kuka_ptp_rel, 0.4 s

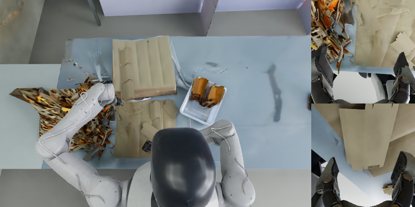R joints -14 -80 -25 -106 -15 44 63, 199 25 40, 5 5 -100, 88 -48 2, 92. L joints -10 -33 9 -92 -9 40 -73, 456 314 237, 9 2 -100, 12 -99 -1, 100. Camera 72 52 1338, 34 1 -94, 0 -100 -1

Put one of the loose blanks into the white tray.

R: PTP_REL {A1 -0.91, A2 -0.02, A3 -0.23, A4 1.31, A5 -0.33, A6 -0.82, A7 -0.61}
R: GRIP(90.9)
L: PTP_REL {A1 -0.08, A2 -0.01, A3 0.12, A4 0.00, A5 -0.11, A6 -0.01, A7 0.07}
L: GRIP(99.6)
